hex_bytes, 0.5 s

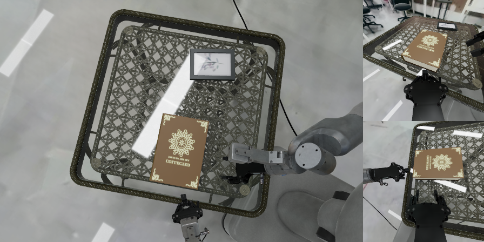R 137 836 32, -66 75 -4, 12 16 98, 49. L 9 894 -56, -19 45 87, 98 0 21, 0. Camera 937, 0 98 20, 100 0 0

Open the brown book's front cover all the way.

80080080080080080047A81386F91F800800800FFF
